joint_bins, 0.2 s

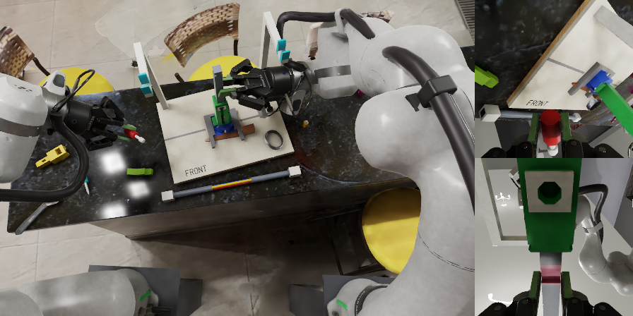R joints 12 42 -2 -108 92 70 33, 483 62 229, -31 91 28, -95 -32 0, 19. L joints 12 -6 7 -151 -48 125 1, 399 303 146, 9 -63 -77, 80 -42 43, 18. Camera 75 5 917, 32 2 -95, 4 -100 -1

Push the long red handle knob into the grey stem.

128 128 128 128 128 128 128 0 129 128 128 129 128 127 128 0
